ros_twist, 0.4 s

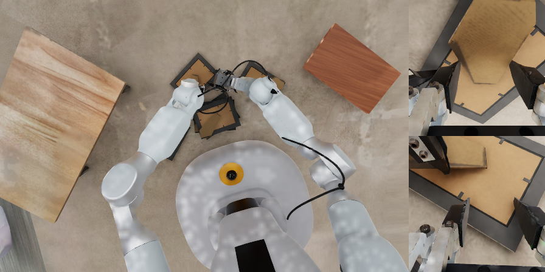R 489 -36 25, 38 58 -72, 84 -54 2, 47. L 476 41 41, 13 -7 -99, 45 90 0, 51. Camera 467 -19 1162, -20 8 -98, -31 -95 -1

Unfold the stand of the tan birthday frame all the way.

right_twist: {linear: {x: -0.001, y: 0.001, z: 0.000}, angular: {x: 0.00, y: 0.00, z: 0.00}}
right_gripper: {position: 0.046}
left_twist: {linear: {x: 0.015, y: -0.006, z: 0.020}, angular: {x: 0.12, y: 0.23, z: 0.00}}
left_gripper: {position: 0.011}
